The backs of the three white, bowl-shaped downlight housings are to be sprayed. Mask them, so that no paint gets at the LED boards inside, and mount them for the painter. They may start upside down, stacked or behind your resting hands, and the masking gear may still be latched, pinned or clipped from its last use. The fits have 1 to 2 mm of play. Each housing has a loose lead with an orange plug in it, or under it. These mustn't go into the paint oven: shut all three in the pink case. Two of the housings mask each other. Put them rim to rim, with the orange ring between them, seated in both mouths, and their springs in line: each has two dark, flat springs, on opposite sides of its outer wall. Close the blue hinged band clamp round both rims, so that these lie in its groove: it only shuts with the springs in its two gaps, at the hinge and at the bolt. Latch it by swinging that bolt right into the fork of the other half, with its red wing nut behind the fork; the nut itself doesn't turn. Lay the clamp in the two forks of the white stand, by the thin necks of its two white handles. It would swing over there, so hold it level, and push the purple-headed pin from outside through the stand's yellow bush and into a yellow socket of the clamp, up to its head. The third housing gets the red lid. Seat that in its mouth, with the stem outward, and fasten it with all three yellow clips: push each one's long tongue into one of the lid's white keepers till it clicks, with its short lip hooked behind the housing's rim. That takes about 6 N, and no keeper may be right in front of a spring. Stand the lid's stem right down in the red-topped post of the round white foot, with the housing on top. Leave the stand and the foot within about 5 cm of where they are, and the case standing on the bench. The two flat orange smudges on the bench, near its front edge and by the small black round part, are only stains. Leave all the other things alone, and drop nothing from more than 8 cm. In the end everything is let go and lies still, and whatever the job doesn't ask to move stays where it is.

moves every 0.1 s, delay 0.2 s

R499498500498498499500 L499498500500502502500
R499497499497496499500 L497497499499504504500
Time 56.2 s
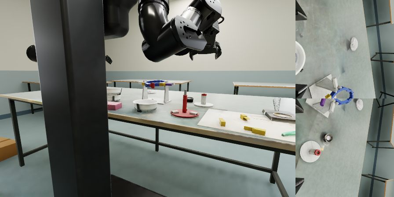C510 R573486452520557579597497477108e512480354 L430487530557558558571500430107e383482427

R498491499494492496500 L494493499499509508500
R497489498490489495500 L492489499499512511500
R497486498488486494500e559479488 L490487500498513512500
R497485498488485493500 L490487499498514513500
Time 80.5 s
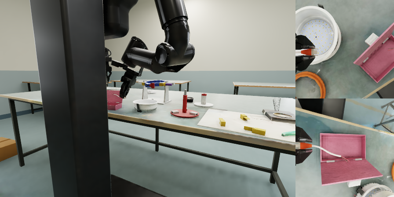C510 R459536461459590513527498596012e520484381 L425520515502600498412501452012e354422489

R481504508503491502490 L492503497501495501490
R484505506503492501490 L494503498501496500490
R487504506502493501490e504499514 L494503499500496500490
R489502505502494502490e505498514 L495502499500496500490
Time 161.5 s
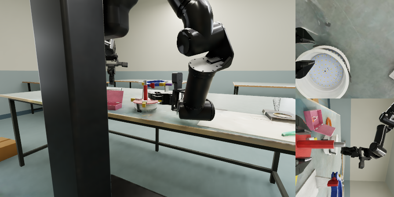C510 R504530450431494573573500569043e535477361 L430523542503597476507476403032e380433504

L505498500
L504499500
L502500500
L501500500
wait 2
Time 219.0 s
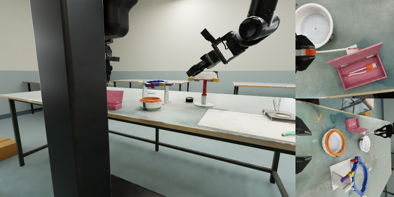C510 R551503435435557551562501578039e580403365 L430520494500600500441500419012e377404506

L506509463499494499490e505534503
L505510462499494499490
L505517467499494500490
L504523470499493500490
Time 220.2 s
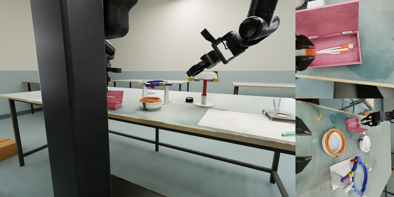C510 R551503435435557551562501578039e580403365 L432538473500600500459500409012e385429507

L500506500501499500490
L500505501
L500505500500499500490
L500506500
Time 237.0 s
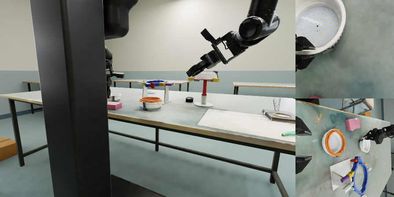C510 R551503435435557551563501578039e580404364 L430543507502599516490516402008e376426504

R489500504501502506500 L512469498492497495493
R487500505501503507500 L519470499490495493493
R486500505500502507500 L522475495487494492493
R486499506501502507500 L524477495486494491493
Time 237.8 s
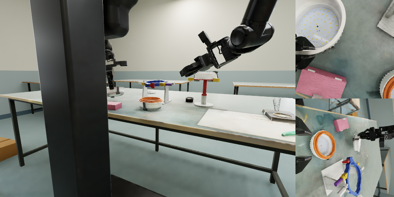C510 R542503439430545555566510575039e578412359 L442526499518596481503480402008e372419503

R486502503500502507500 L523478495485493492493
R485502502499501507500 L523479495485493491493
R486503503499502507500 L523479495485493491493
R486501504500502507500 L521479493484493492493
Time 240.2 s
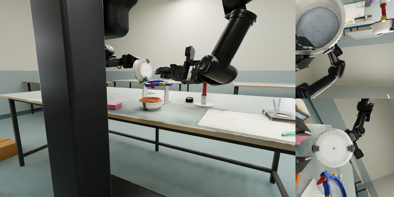C510 R513501451428502569563543564039e578435384 L490480477580494441491400497008e380432504

R497501501500500502500 L505492497495499497493
R498500501 L505493498497499498493
R498500501500501501500 L505493499497499498493
R498500502 L504494498497499498493
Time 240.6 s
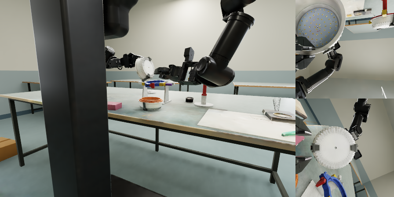C510 R512502451428501569562545564039e577437385 L492478476582488443488401503008e381433504

R497500501501500501500 L504494498497499498493
R497499501501500502500 L504493498497499497493
L503494498498500498493
L501497499
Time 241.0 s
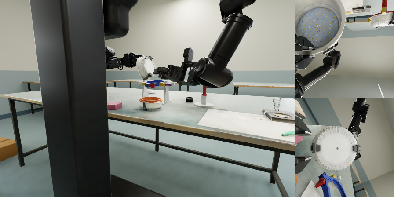C510 R511501452428499570562545564039e577438385 L493477476582484445486401507008e381434504

L500497500
L501497500
L501497501
L501497501
L501497501
L501497501
L501497500
L500497500
L500498500
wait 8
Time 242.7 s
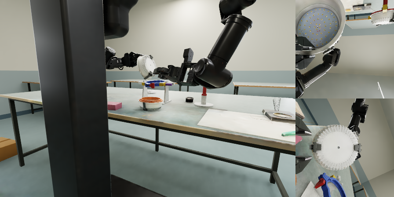C510 R511502452429499570562546564039e576439386 L494476475582483445485401508008e382434504

hold
R498501502
R496501504
R491501508
R489502510
R490501508499500500500
R492501507
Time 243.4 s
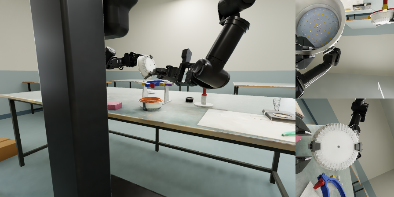C510 R508502455429498570562546564039e576439388 L494476475582483445485401508008e382434504

R493500506
R493500506
R494500505
R495501504
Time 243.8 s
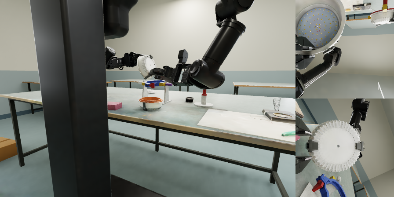C510 R505502457429499571562546563039e575440390 L494476475582483445485401508008e382434504

R496501503
R496501503
R496501503
R496501503
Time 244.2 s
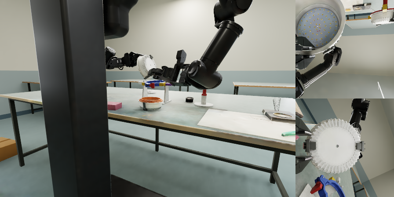C510 R504503459429499570562546563039e575441392 L494476475582483445485401508008e382434504

R498501501500500500460
R499500500500500500460
R500500499500500500472
R500500500500500500476
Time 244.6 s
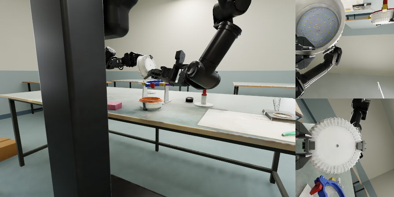C510 R503503460429499570562546563025e574442392 L494476475582483445485401508008e382434504

R499500500500500500476
R500500500500500500476
R500500500
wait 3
L500500500500500500519
L500500500500500500519
L500501500500500500516
L500502500500500500505
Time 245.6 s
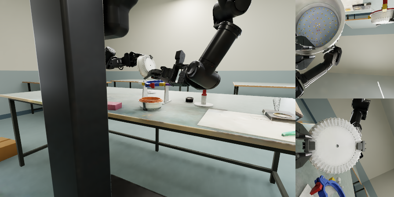C510 R503503460429499570562546563025e574442392 L494475475582483445485402508023e382434504

hold
L500502500
L499502500
L495503503
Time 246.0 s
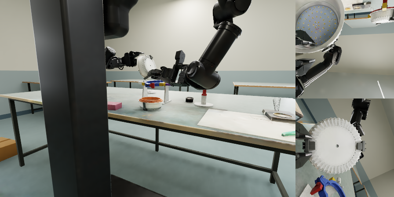C510 R503503460429499570562546563025e574442392 L494475476582482445484402508026e381434504

L490504506
L481507511
L475510513501500502500
R499497500499501499490 L479513508502501504500
R499494499498501499490 L485513502503501505500
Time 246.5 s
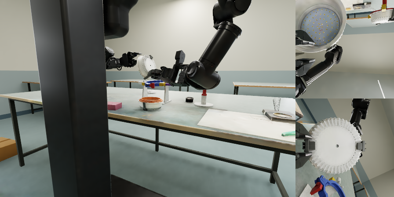C510 R503503460429499570562546563025e575441392 L487477479582483445485402508026e379433503

R499491498494504498490 L488513496503502506500
R499490499491507495490 L489515494503503506500
R498490498489508494490 L490514493502503506500
R498491499488509494490 L490515493503502506500
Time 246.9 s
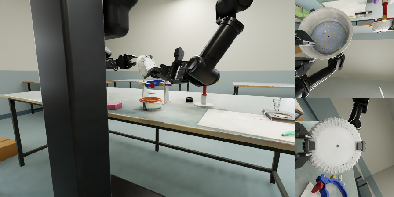C510 R502501459435511575570549553025e577435388 L482482478581491442492400504026e376432502

R497492498487510494490 L490515493503503506500
R496491497487510493490 L490514493503503506500
R495491497487509493490 L490514494503503506500
R495491498487509494490 L490514493503503506500
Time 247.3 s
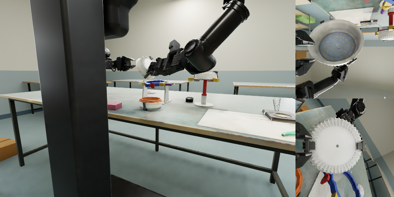C510 R501499458449533580581550531025e580426383 L479487475579500438500400501026e375431502

R495493498487510494490 L490515493503502506500
R494494497488510493490 L490514493503502506500
R493495496487509493490 L489515493502503506500
R492496496487509494490 L490514493502503506500
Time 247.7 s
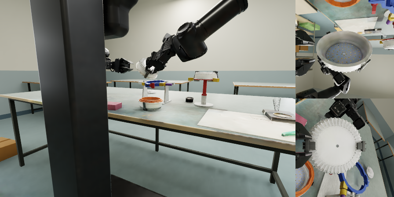C510 R501498457464550579588546511025e581422383 L476492473577507436507400497026e374430502

R492496497488509494490 L490515493503503506500
R491499496487509494490 L490514492503503506500
R490501496487508494490 L489514493503503506500
R490501496487508494490 L489514493503503506500
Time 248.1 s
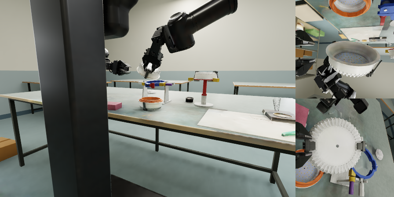C510 R500498456484570569593535486025e580423394 L472497470573516433515401493026e374430502

R491502497487509494490 L489514493503502506500
R490502497487509495490 L489514493503503506500
R491503497487508495490 L489514493503503506500
R492503497487508494490 L490514493503503506500
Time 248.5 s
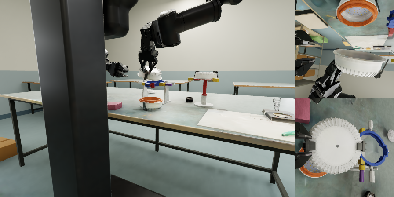C510 R498500454499582557592523468025e576427406 L468502468569523432522403489026e373430501

R493504499488509493490 L490514492503503506500
R493506499488509494490 L490514493503503506500
R494516499490507495490 L490513492502503505500
R497524501493505495490e474498534 L490513492502503505500
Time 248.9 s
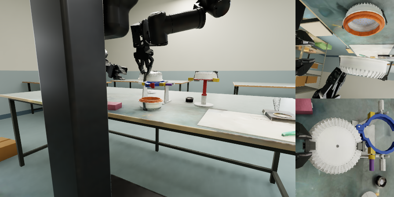C510 R496502452513592538588507452025e568430421 L465507466565532431529406484026e373430501

R500529500496502497490 L492510494502502504500
R501526500 L495506496
R502523497e490503510 L497504498
R500518497e487499514 L497504499
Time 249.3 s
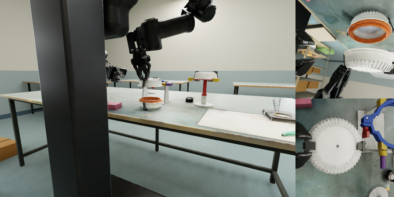C510 R495512453518593532585501448025e560431431 L463510464562536430532407481026e373430501

R501513499 L497504498500501502500
R502511500 L497503498
R501510499 L498503499
R501508499e492499508 L498502500
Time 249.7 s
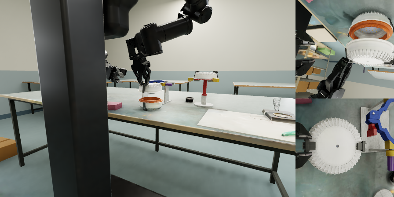C510 R495517453518593532585501448025e557432434 L462510463561536429533407481026e373430502

R500507499e491497510 L498502500
R501505500 L498502500
R502506500 L498502500
R502506499 L498502500
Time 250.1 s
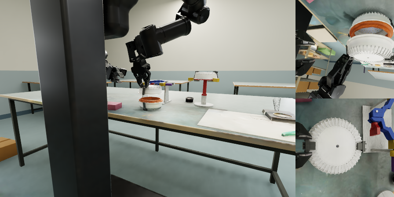C510 R495520453518593532585501448025e556432435 L462511463561536429533408481026e374430502

R501505498 L499502499
R500503498e495500505
R500502499e495499505
hold
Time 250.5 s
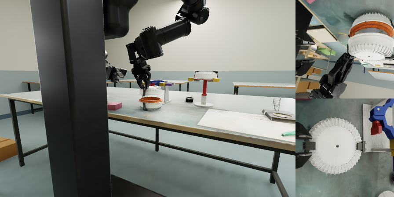C510 R495521453518593532585501448025e555432436 L462511463561536429533408481026e374430502

hold
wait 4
R499503499501500498490
R499506498503500497490
R497511494505499497490
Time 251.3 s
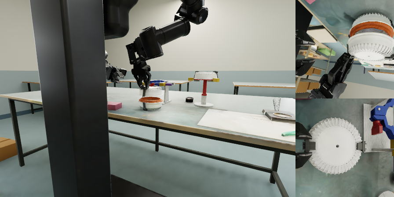C510 R495522453520592533586500448025e552434438 L462511463560537429533408481026e374430502

R498515491506499496490
R498512492503499497490
R499511495501499498490
R500509498e501514492
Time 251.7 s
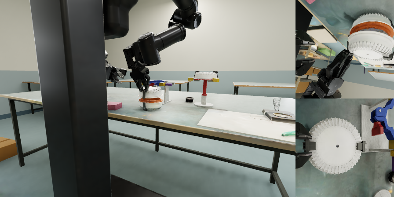C510 R495526451523589539586500449025e548439439 L462511463560537429533408481026e374430502

R500508498501500499490e504514490
R501506500
R500504502
R502503503
